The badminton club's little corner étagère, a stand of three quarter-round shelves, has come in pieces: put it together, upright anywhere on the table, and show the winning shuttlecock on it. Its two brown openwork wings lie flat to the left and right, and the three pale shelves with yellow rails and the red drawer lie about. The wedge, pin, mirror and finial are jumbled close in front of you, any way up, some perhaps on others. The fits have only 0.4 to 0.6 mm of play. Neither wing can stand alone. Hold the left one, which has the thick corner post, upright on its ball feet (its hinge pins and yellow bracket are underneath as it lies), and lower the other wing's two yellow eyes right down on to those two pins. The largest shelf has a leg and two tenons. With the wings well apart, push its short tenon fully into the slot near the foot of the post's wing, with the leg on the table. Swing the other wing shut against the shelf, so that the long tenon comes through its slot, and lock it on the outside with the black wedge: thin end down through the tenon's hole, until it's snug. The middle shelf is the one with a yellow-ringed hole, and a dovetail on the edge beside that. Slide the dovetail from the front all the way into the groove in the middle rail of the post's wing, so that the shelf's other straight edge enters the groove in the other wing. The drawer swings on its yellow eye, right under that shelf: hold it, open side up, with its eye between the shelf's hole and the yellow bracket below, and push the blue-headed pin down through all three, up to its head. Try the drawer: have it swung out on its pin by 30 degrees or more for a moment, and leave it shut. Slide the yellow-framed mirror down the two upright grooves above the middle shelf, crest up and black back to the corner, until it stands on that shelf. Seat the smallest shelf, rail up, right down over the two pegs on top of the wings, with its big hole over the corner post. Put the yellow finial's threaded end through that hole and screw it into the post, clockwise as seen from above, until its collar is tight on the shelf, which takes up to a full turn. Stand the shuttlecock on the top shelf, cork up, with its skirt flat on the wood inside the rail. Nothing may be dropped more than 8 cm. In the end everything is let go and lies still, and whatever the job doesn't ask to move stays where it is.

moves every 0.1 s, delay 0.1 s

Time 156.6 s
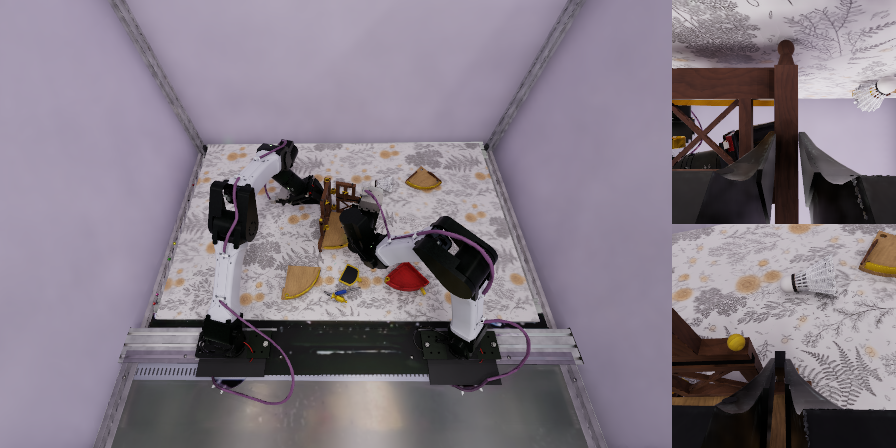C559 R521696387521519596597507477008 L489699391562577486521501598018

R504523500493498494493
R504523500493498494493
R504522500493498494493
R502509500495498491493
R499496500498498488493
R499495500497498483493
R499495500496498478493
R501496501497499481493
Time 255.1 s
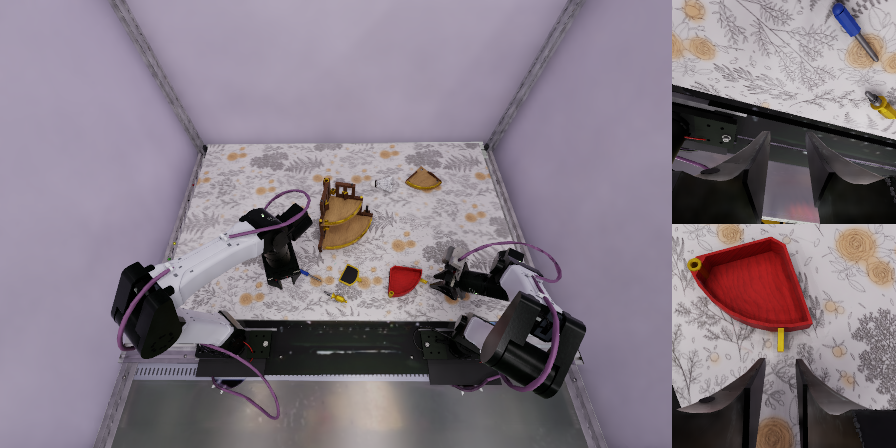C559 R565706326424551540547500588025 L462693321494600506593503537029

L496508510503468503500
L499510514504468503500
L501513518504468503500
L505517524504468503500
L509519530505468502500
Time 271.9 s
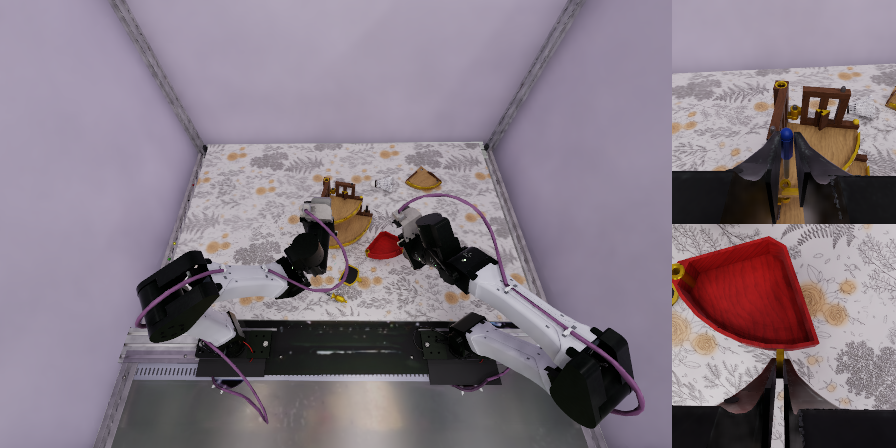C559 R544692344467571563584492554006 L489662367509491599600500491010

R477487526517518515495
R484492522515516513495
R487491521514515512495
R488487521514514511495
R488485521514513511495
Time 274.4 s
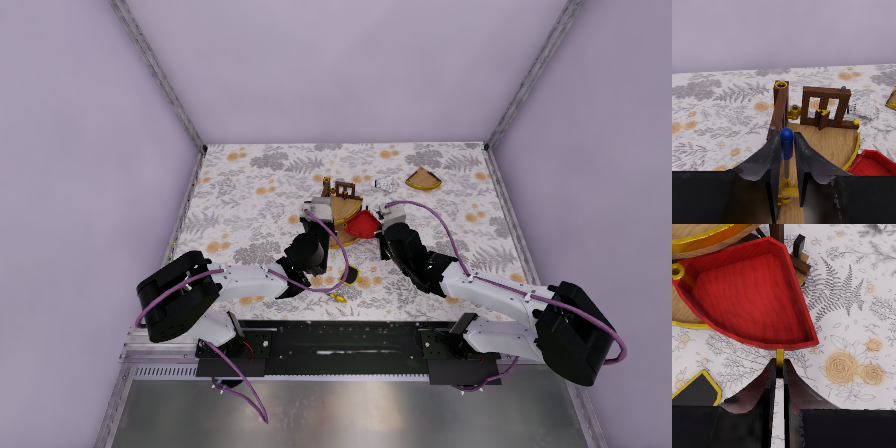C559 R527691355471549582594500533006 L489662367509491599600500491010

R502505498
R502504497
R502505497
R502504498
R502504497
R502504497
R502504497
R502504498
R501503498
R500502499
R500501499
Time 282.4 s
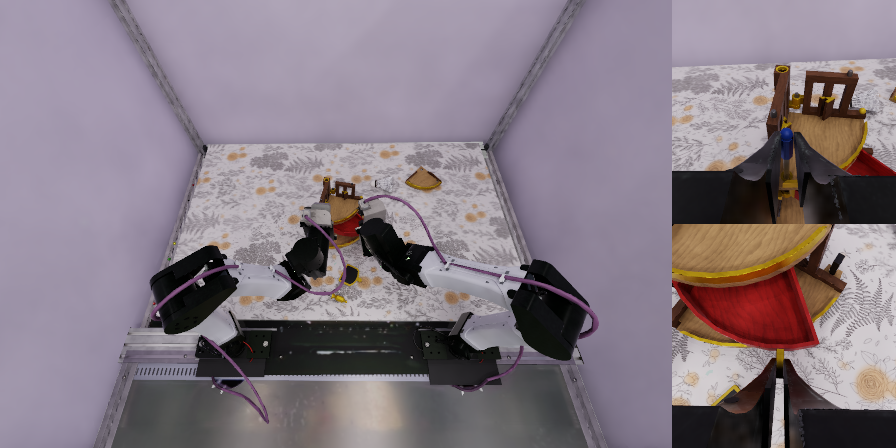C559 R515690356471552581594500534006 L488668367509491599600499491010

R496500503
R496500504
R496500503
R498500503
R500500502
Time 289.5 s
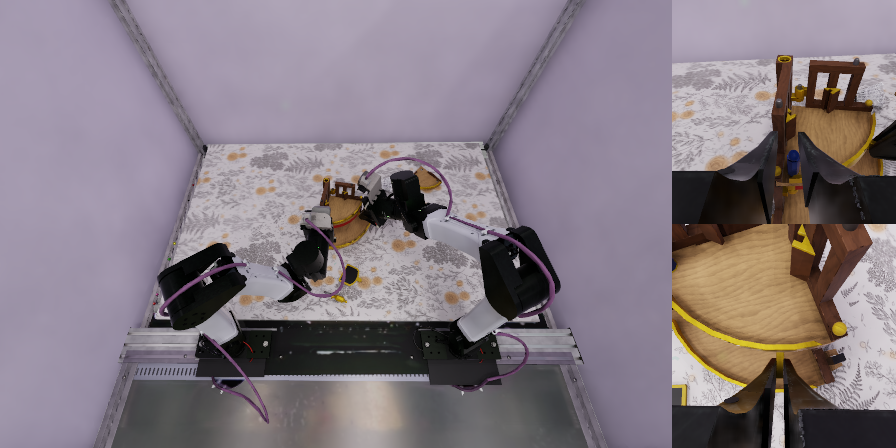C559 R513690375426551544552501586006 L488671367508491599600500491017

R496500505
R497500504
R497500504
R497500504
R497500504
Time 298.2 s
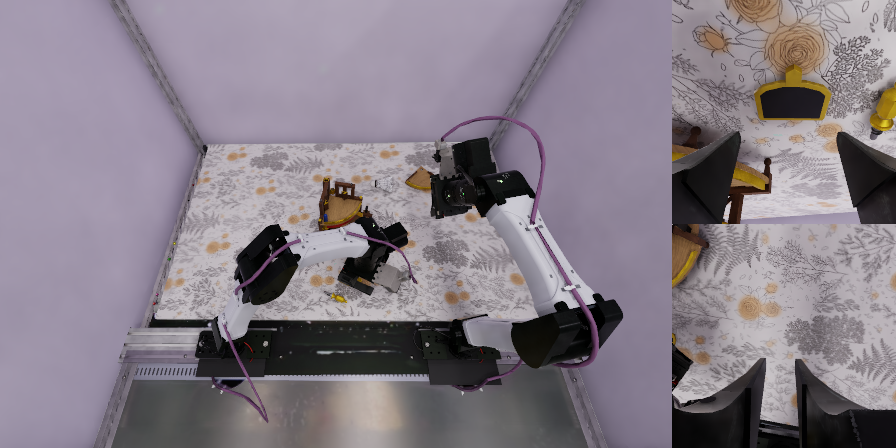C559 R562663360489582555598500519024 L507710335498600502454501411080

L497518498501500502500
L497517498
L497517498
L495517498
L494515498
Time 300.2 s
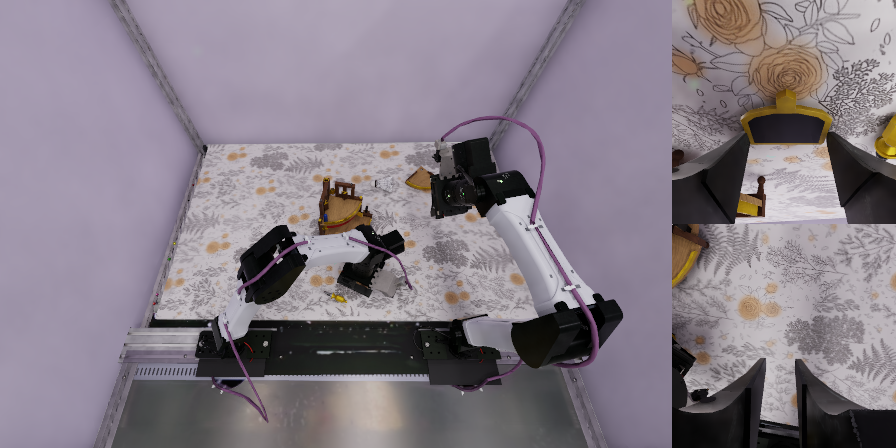C559 R562663360489582555598500519024 L505717334496600502454500411063

L501501500500500500460
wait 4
L498495499
L496489498499500501490
L497483498
L497477497498500500490
R499499501501499501500 L494469494496498496490
R497499502 L490463491493497491490
R491497500504496504500 L486458489491496488490
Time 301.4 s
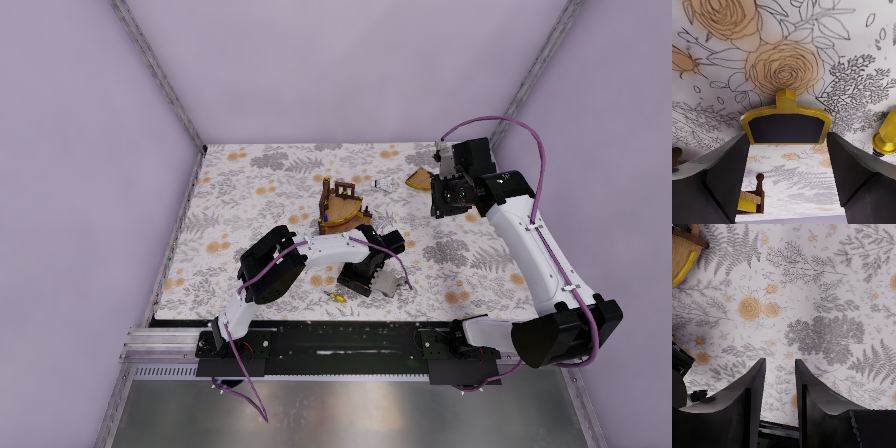C559 R562663360489582556598500519024 L505716333495600501454499411063

R485495497506493506500 L482455487490496486490
R480494495508491507505 L480457488489495487490
R477489493511489508505 L479462487489496488490
R470485491514486511500 L476461483486496486490
R465485488516483513500 L472456481485496482490
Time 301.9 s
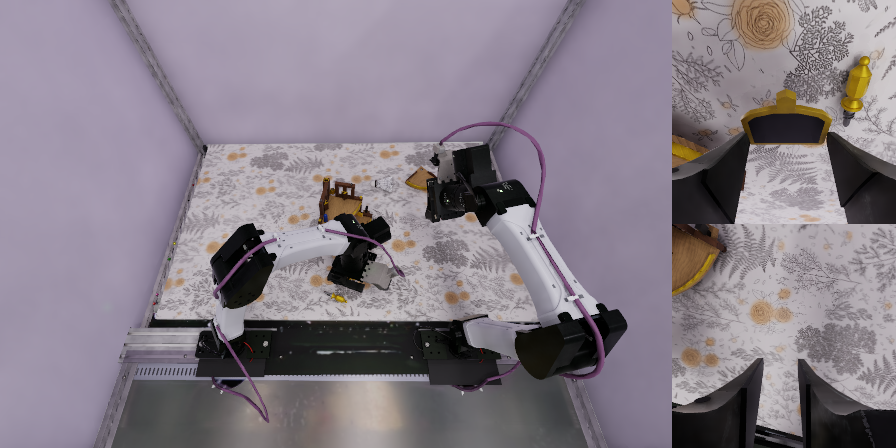C559 R557663358479577560596506526029 L499705330509599492460496408063

R471486491513486510500 L478460484487498484490
R468485491514485511500 L483458487489498480490
R465484492516484512500 L489460487488499478490
R461486487517481514500 L491463488488499475490
R459483484519480515500 L494458493489499471490
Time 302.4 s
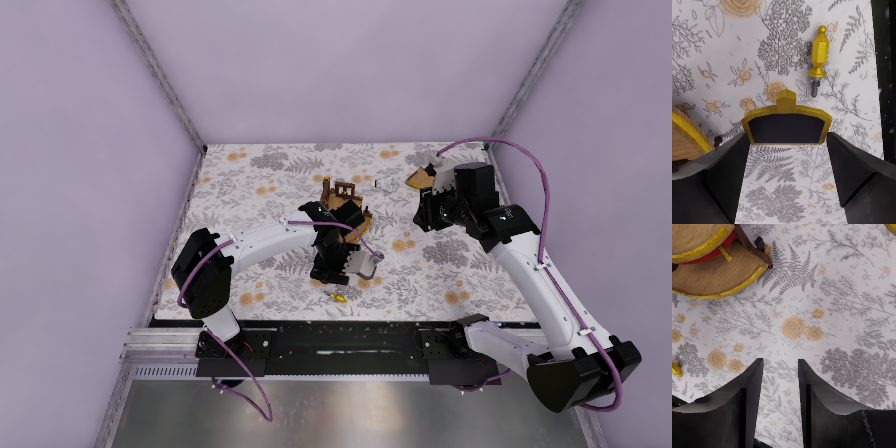C559 R547662353459564565589513543029 L491694328529594481466492406063

R458477485520479517500 L499457494490500469490
R457477486521479517500 L504457495491501468490
R457477486520479517500 L506458496492501467490
R457477485520480517500 L507458496493501467490
R457475484520480518500 L506456496493501466490
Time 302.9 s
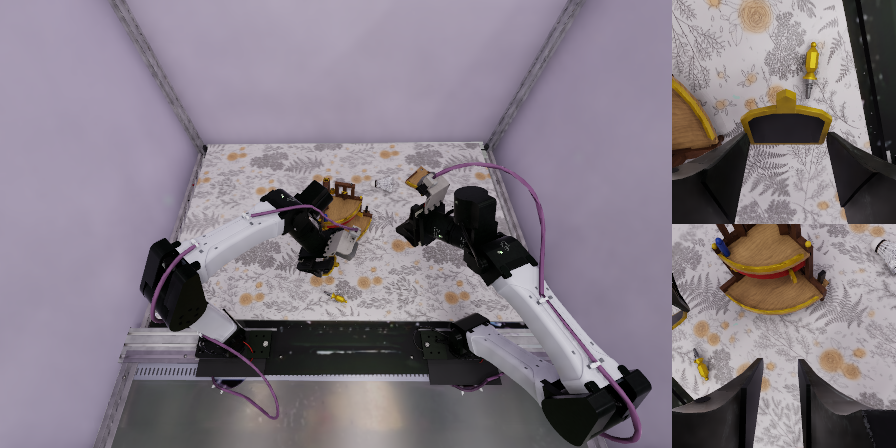C559 R534659346435542564574516565029 L490684329556579476470492405063

R458473483521480518500 L507453497494501465490
R459472482521480519500 L506451498495501464490
R459471481521480519500 L506451498495501464490
R460470480521480520500 L505450498496501464490
R461469479521480520500 L505449498496501464490
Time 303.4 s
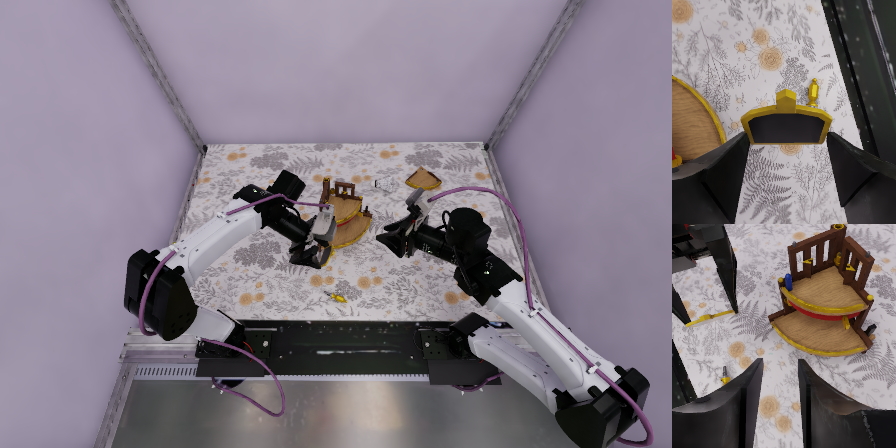C559 R520657340416517552554512583029 L490674332579556474473494404063

R463469478521481520500 L503450498497500465490
R465471477520481519500 L501452497497500467490
R475474482516486515500 L501459496498501473490
R478480485513488513500 L501467494499502481490
R481485487510490511500 L501475493500502488490
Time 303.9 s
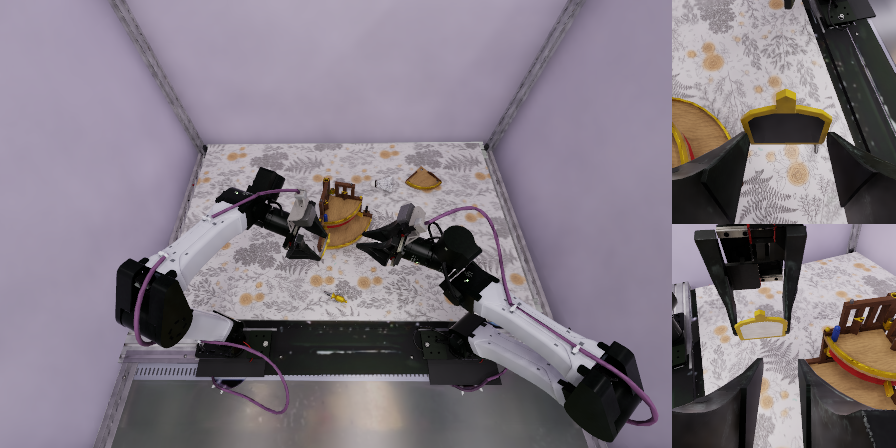C559 R509653334407494536536503593029 L490666334592532476475498403063

R483488487508491510500 L499481492500501492490
R484491490505493507500 L498482492500501493490
R486491494503495505500 L498482492500501493490
R487491496502496504500 L498482492500501493490
R487493498501497503500 L498482492500501493490
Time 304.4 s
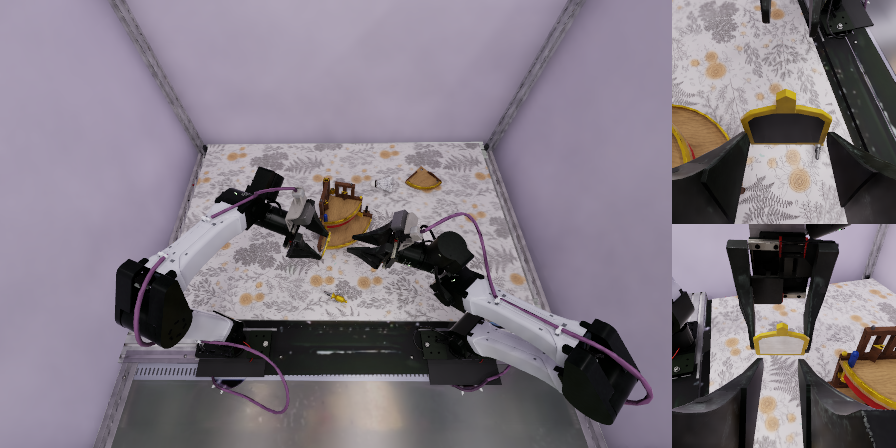C559 R503652331405487527528500596029 L491665334592531476475498403063

R488492499501498503500 L498482492501501493490
R488490500501499503500 L498483493501501494490
R488489501501499503500 L499488495500501495490
R491487502501500503500 L500495498499501497490
R493485503502501503500
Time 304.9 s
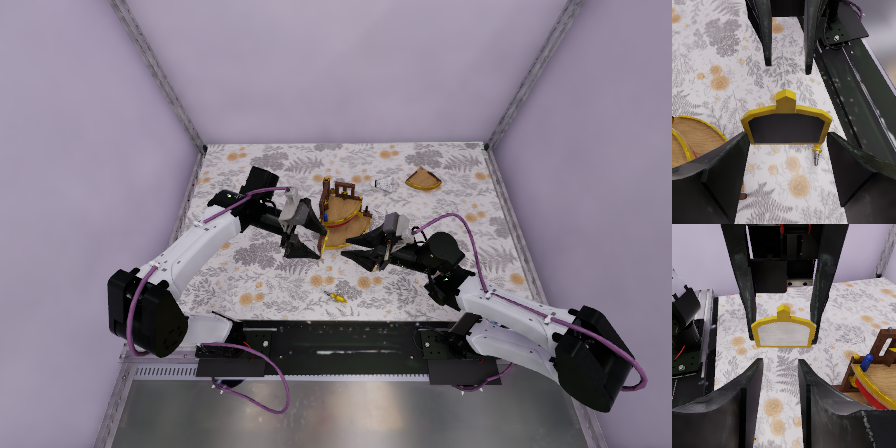C559 R500655330404488524524501597029 L490660332594525475474501403063

R495483503502501504500 L500502500
R496483503502501504500 L500503501
R496484503502501503500 L500504501
R496484503502501503500 L500504501
R497486502501501503500 L500504501
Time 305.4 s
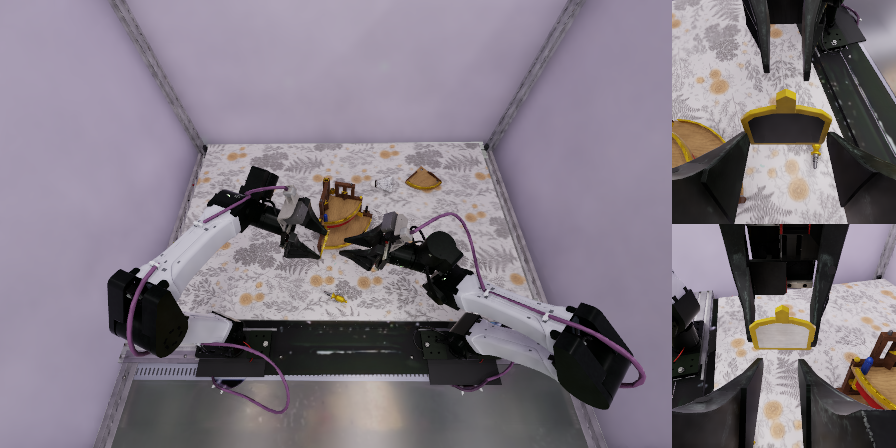C559 R499652330404486525525500597029 L490660332594525475474501403063

R498494501 L500503501
L500502500
hold
hold
hold
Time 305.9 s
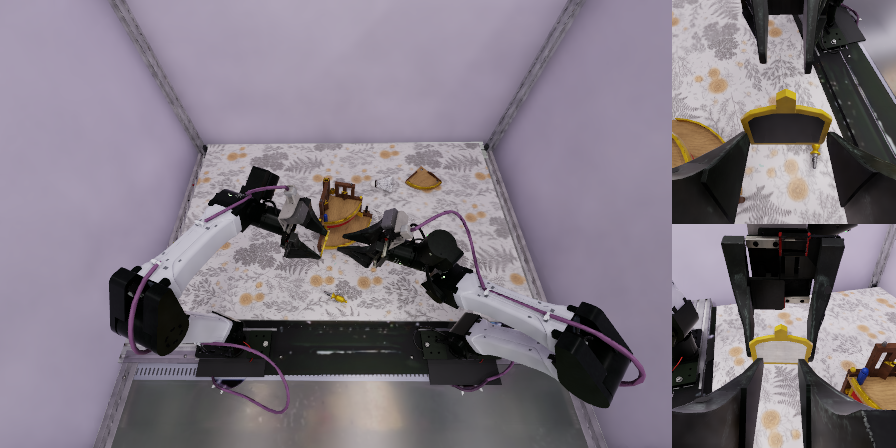C559 R499651331405485526526500597029 L490660333594525475474500403063

hold
R494499502
R488498504500501499500
R483496505
R484493506
R488494506501501499500
R491497506
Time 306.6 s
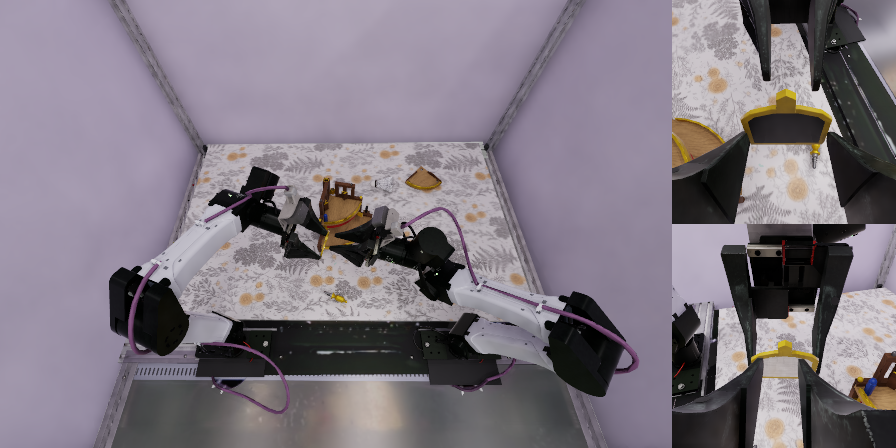C559 R493649332404485525525501597029 L490661332594525475474500403063

R492499504
R491500503
R493500502
R493500503
R493499504
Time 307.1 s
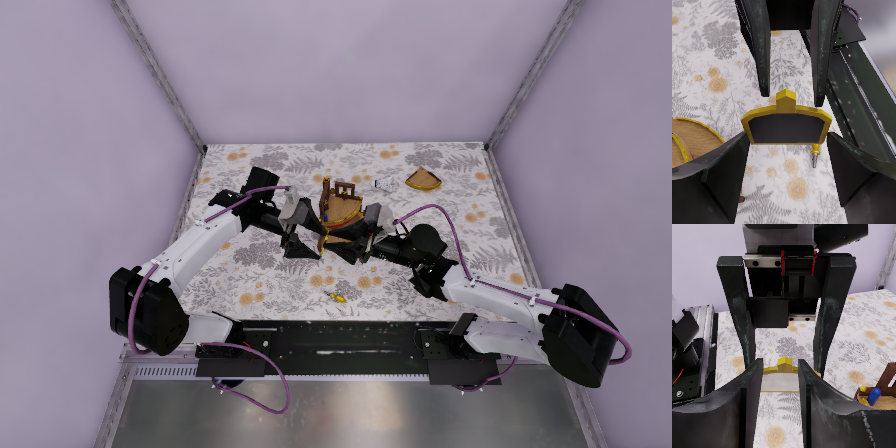C559 R490649332404485525525502597029 L490661333593525475474500403063

R495500504
R497500504
R499500502
hold
hold
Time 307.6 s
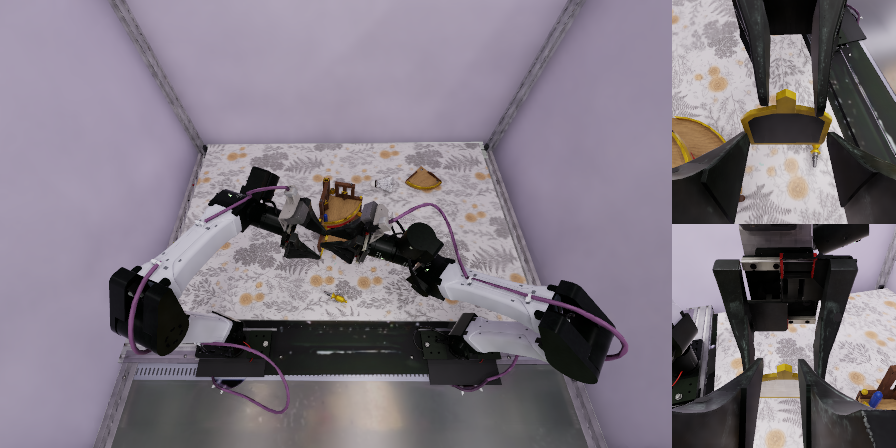C559 R489649333404486526526502597029 L490661333593525475474500403063

hold
hold
hold
hold
R500502501
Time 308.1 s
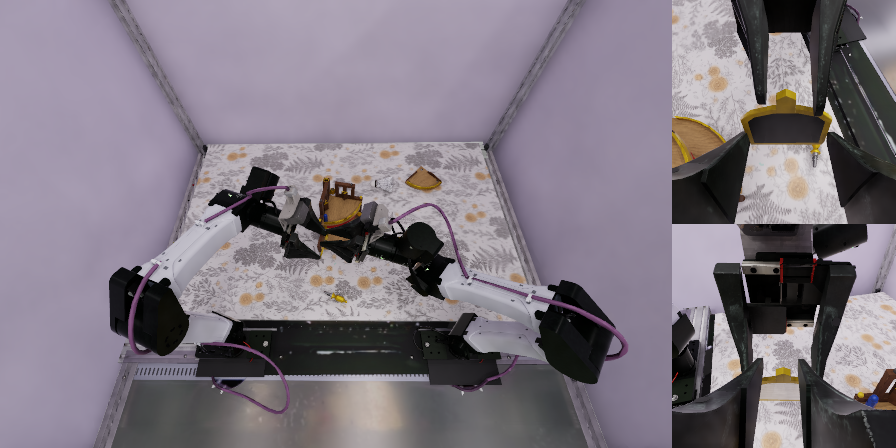C559 R489648333405485526526500597029 L490661333593525475474500403063

R500502500
R500502500
hold
hold
hold
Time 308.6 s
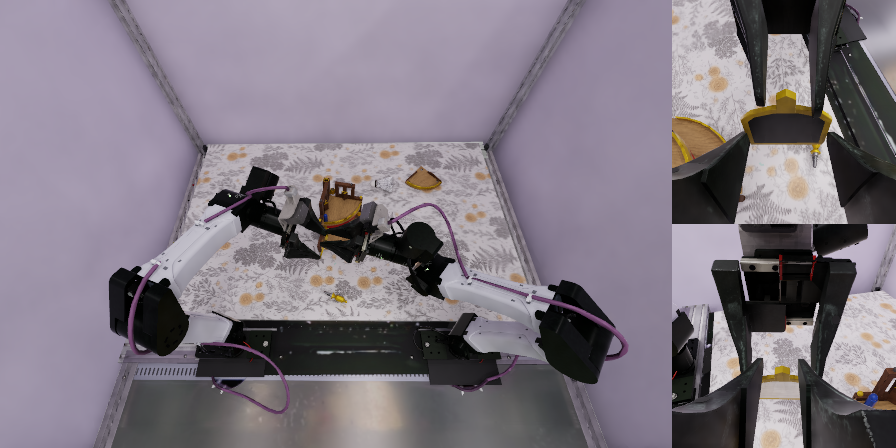C559 R489649333404486526526500597029 L490661333593525475474500403063

hold
R501500500499499500471
R501500500499499500471
R500500500499499500481
R500500500499499500490
R500500500499499500490
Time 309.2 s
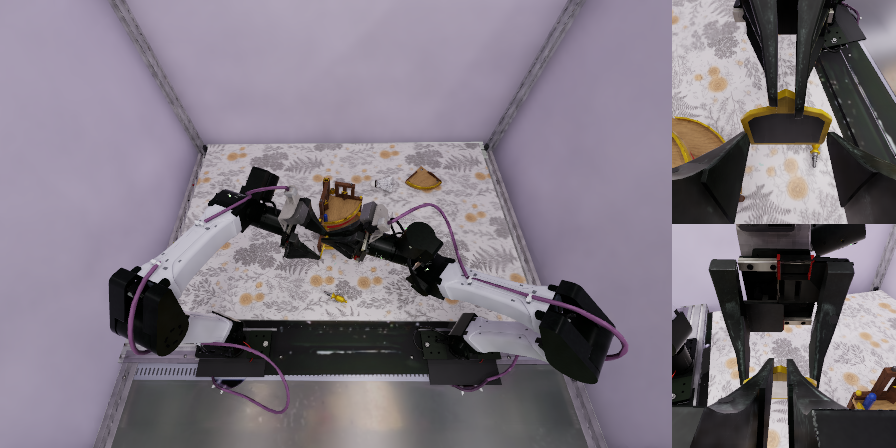C559 R489649333404486526526500596011 L490661332593525475474500403063

R500500500499499500490
hold
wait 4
L500500501500500500521
L500500501500500500521
L500500501500500500520
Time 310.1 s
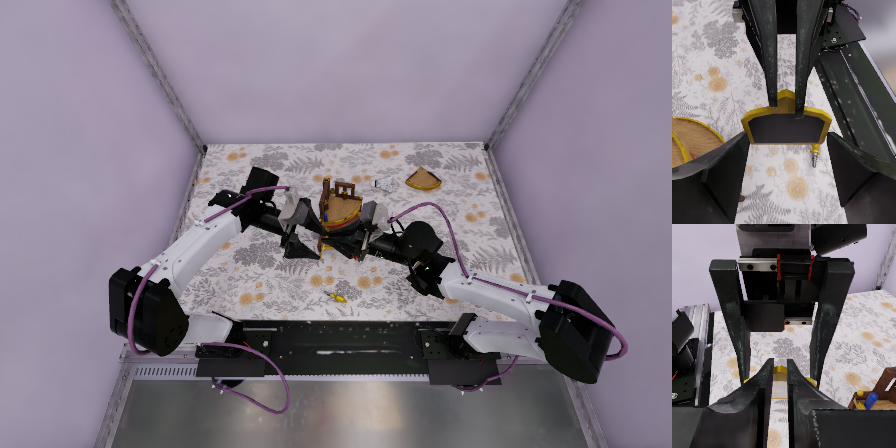C559 R489649333404486525525501597011 L490661332593525475474500403072

hold
R501498502
R501498502
R501498501
R501498501
R501498501
R501498501
R501498501
R501498501
R501498501
R501498501
R501498500
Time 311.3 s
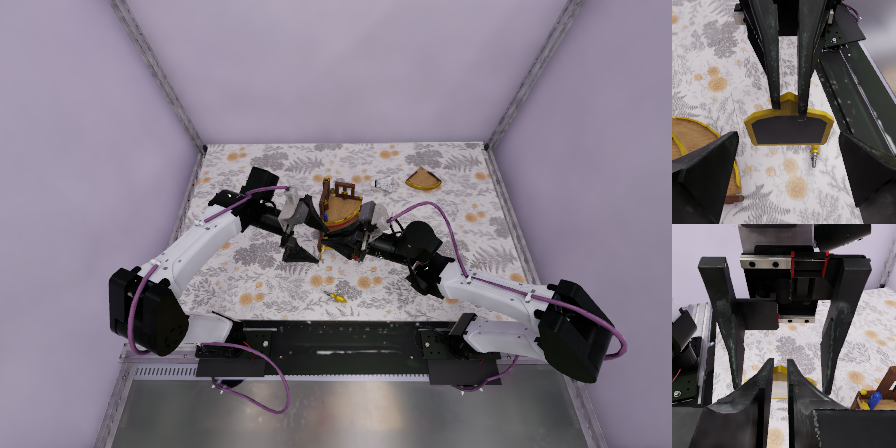C559 R489649333404487525525501597011 L490661332593525475474500403083

R501498500
hold
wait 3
L493497502
L486496503
L486496503
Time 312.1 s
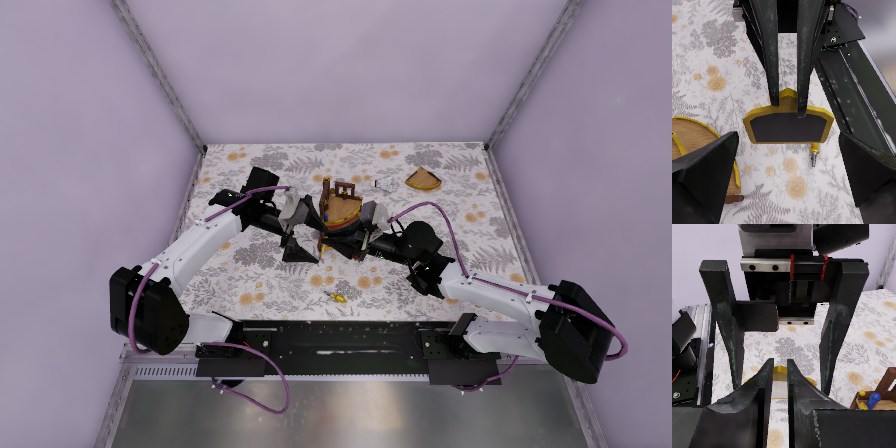C559 R489649333404486525525501597011 L489660333593526475474500403083

L485497500
L487497496
L488495497
L489494497498501498500
L490494496497501498500
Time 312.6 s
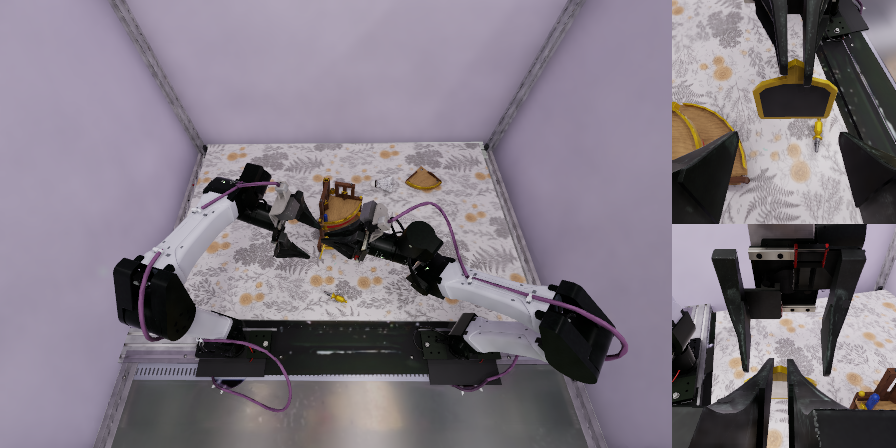C559 R489648333404486525525501597011 L484660336593528476475501403083

L491493496497501498500
L491493497497501498500
L492493496498500498500
L495494496498500497500
L498495495498500497500
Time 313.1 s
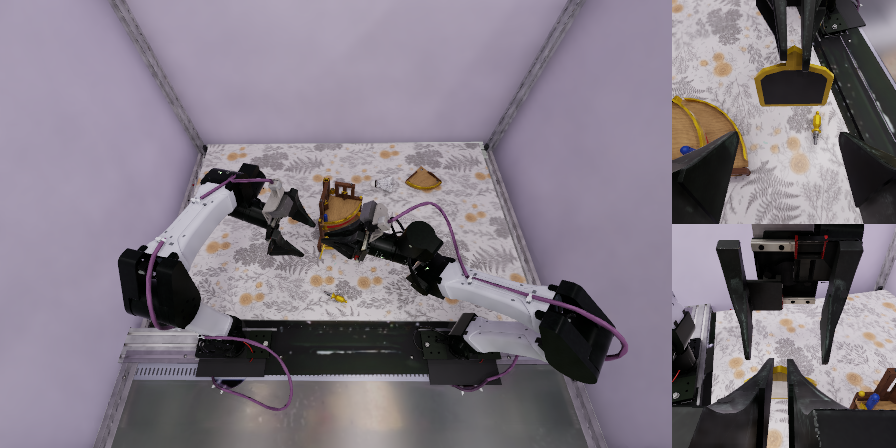C559 R489648333404486525525501597011 L481659336593528475474500403083

L499495496498500498500
L500495497498500498500
L500495498498499498500
L501496499498499498500
L501497499
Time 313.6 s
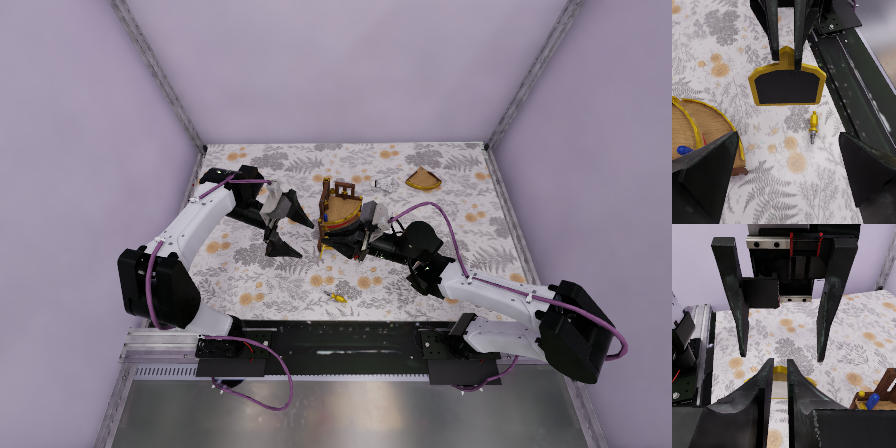C559 R489648333404486525525501597011 L480659335593527474473500404083

L501498499
hold
hold
hold
hold
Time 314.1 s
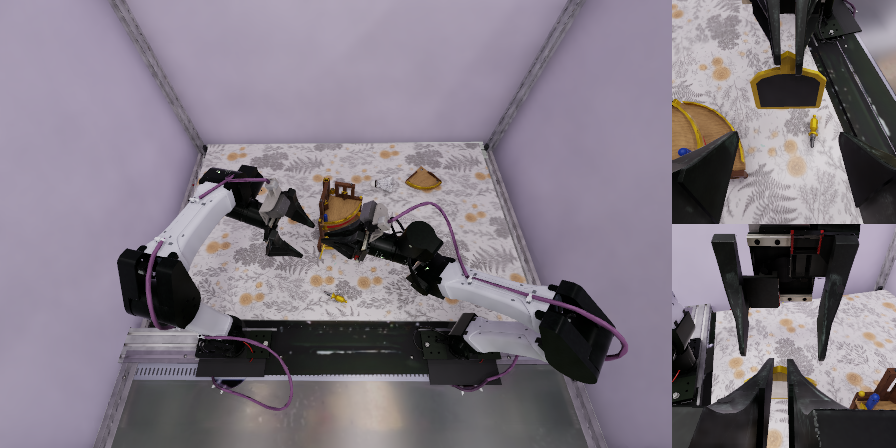C559 R489648333404486525525501597011 L481658335593525475474500403083

hold
hold
R505503506499504499490 L501501505502496499500
R510505511498509498490 L503501511503491499500
R515508516496513496490 L504500516503487498460
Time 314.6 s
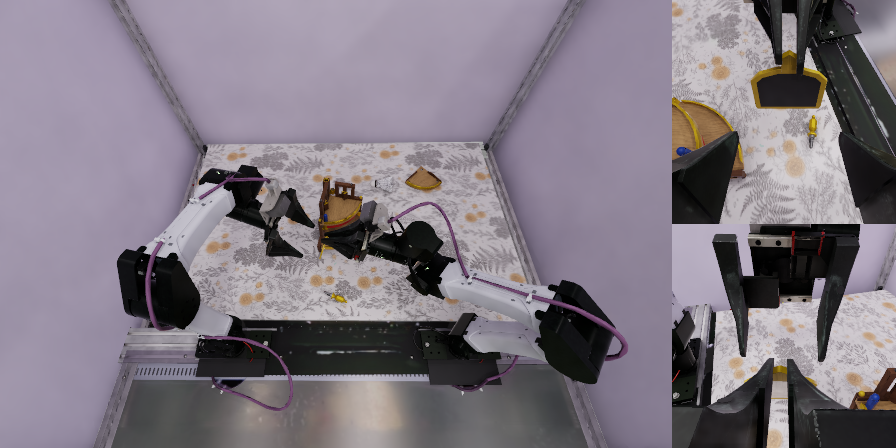C559 R489648333405486526526500596011 L481659335594525477477498403083

R518511520495516495490 L506497522505484498460
R524515526493520493490 L506499524505480498460
R528519532492524492490 L505505524505476499485
R529521537492526492490 L504509524505472500489
R528520540492527492490 L504507527506469501500
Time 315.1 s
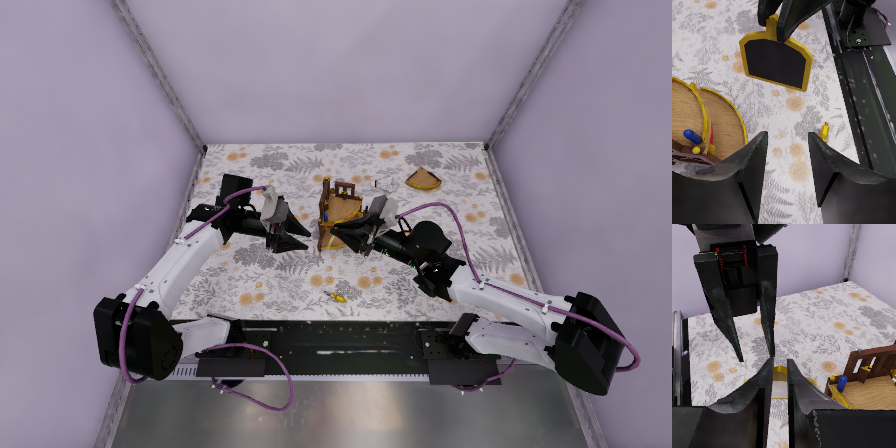C559 R496647340412488545545502589011 L481662336597523498498500400031

R521521547492527491490 L506505530507468500500
R516518553493528491490 L506504532507467500500
R507513557494526492490 L505502533507466497500
R502510557495524493490 L503497533507465495500
R501508552496521494490 L501495533508464493500
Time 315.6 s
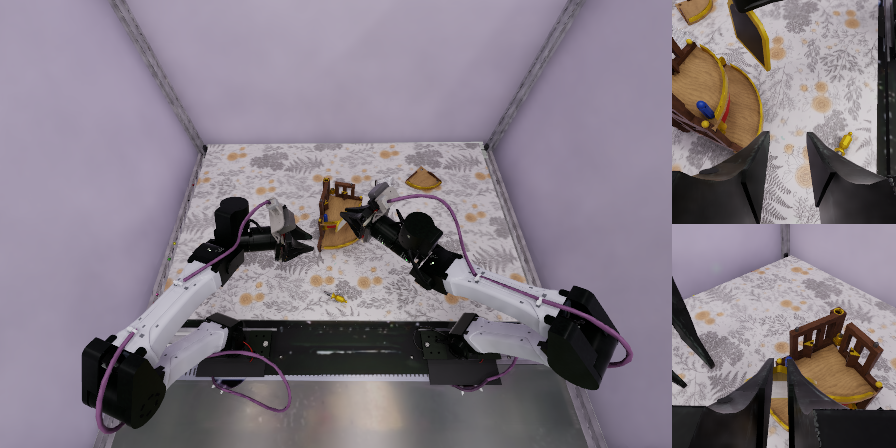C559 R500652357428499569569503572011 L483667339593524527527503404031

R501507546497519494490 L499492533509463492500
R501505540498516495490 L497491533509463491500
R500504535498514495490 L495490533509462491500
R498504532498511496490 L492489533509462490500
R495504531498509497490 L490488532509461490500
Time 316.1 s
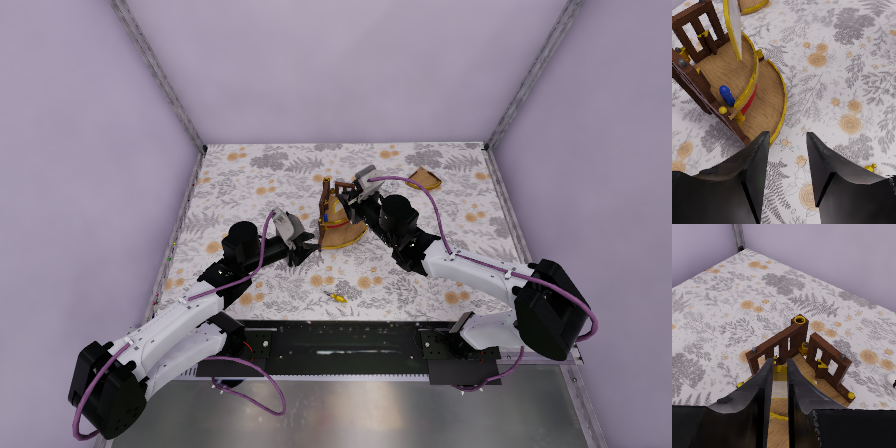C559 R499654370441504580580501559011 L485671343581519555555504417031

R493505530498507498490 L488487529509461489500
R491505528498505498490 L486486527509462489500
R494504521499503498490 L486485524508468490500
R497501514 L484486522507468490500
R500500508 L485486520507467490500
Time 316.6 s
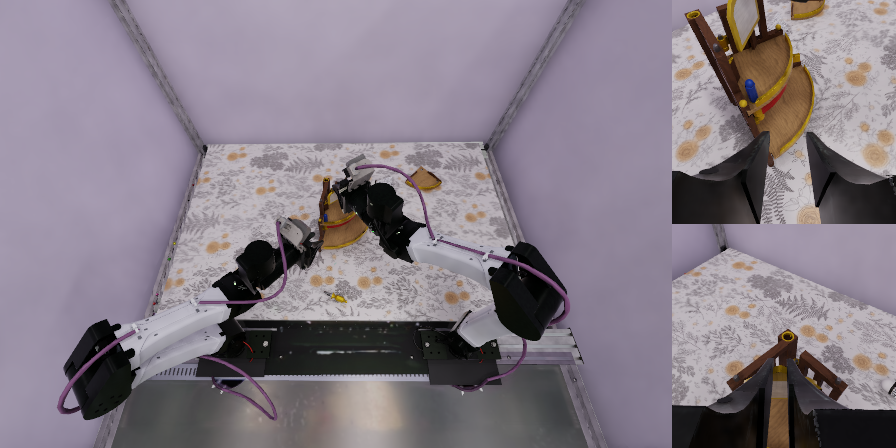C559 R496656378444506583583500556011 L484672348563513577577504437031

R500499506 L490492515507467490500
R499499506 L490496513506468491500
R499499506 L487493512506472492500
R500500505 L486489512506475492500
R501503503 L488486511506479491500
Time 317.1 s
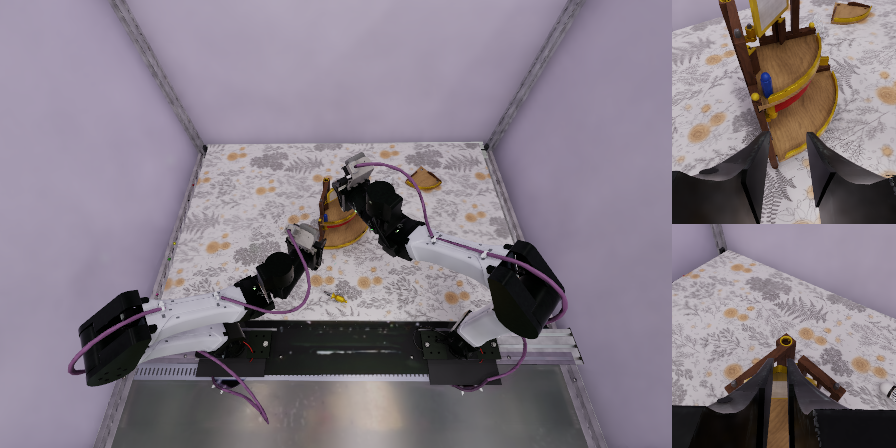C559 R495655379445505583583500555011 L485675349543509590590504456031

R501504501 L493491508505481493500
R500503500 L496493506504483494500
R500502500 L497490505504484494500
L496486506505487493500
L496481506505489492500
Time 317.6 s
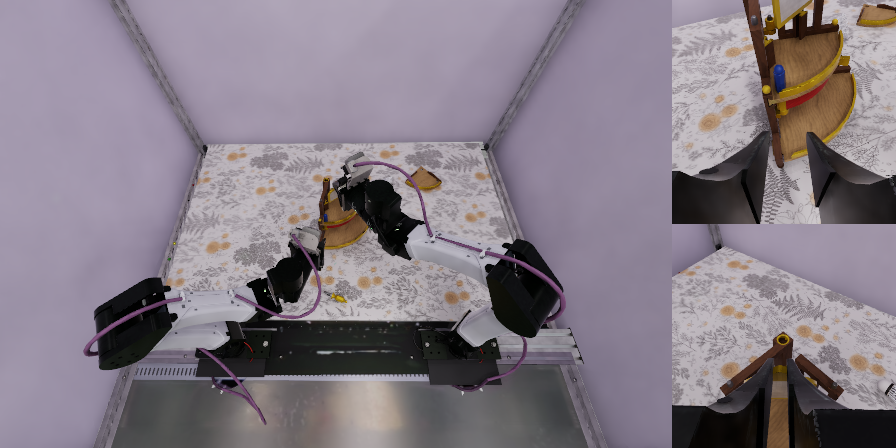C559 R496656379445507584584499555011 L485679350532510594594505467031

L497479506505491492500
L497480505505492493500
L498481505504493493500
L499481504504493493500
L499484504504494494500
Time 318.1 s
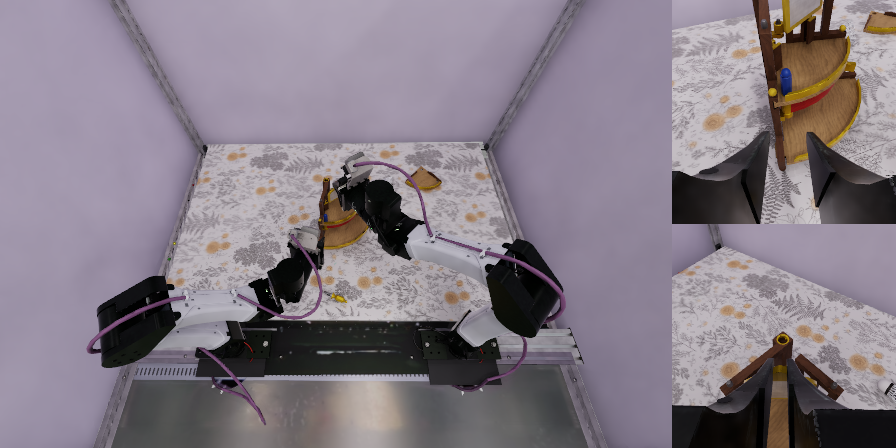C559 R496656379445507584584499555011 L484677351529507595595503470031

L498489503503495496500
L497496502501496499500
L497500501
hold
L500502499
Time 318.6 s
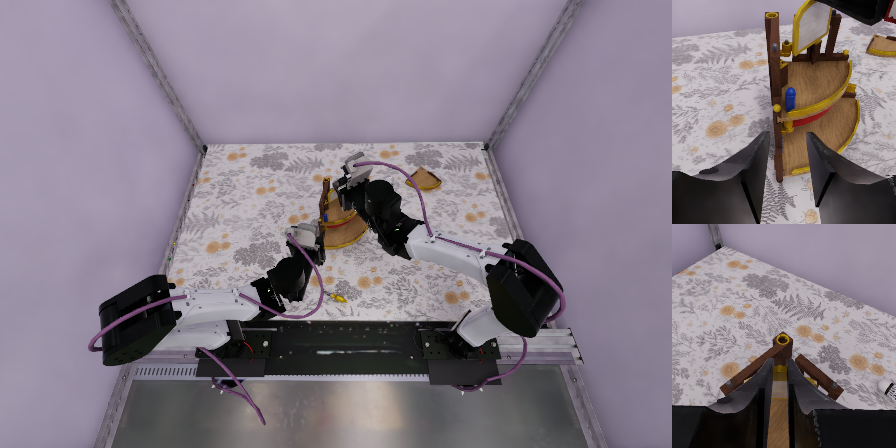C559 R496656379445507584584499555011 L484673352525503597597499475031

L500503499
L501503499
L500503499
L500503499
L500502499
L501502500
L501501500
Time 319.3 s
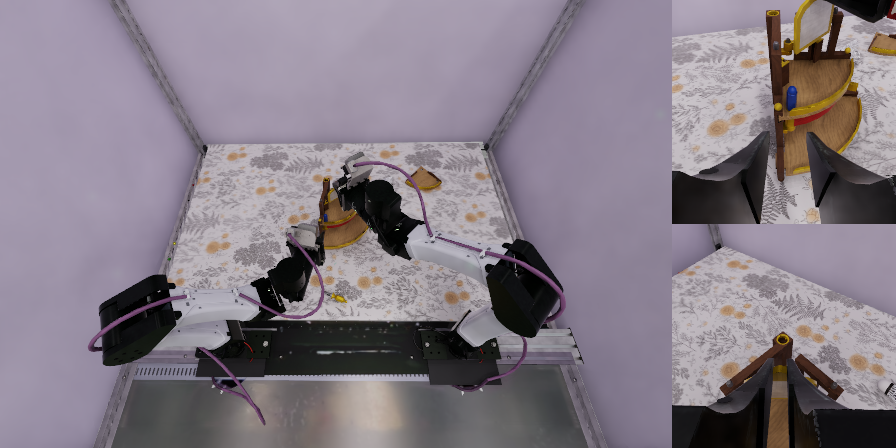C559 R496656379445507584584499555011 L483674352524504597597500476031

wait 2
R499500503
R497500506
R495501509501501501490
R494502510
R497501508
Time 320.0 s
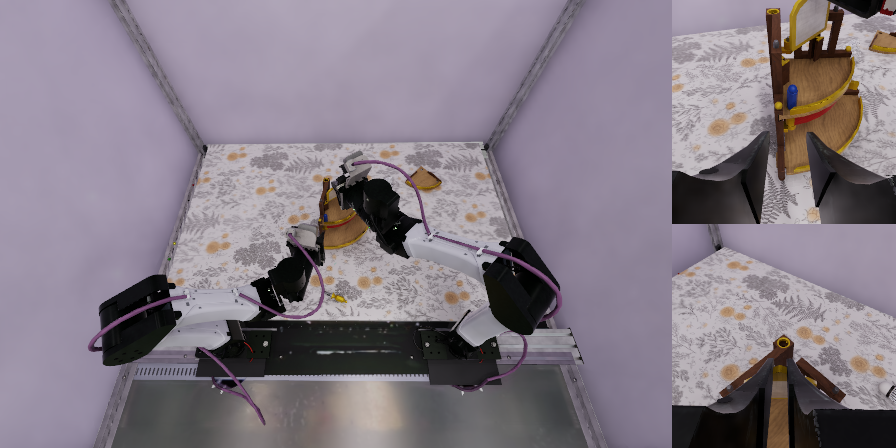C559 R494657381445507584584499555011 L483674352524504597597500476031

R499502506
R500502505
R500502505
R501504504
R502505503
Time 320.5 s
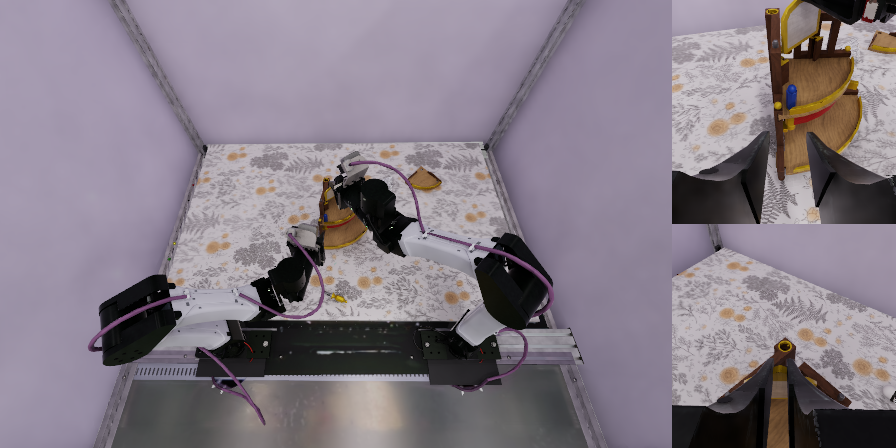C559 R493658382445506584584499555011 L484674352525504597597500475031

R502504502
R502504502
R502504502
R502504502
R502504502
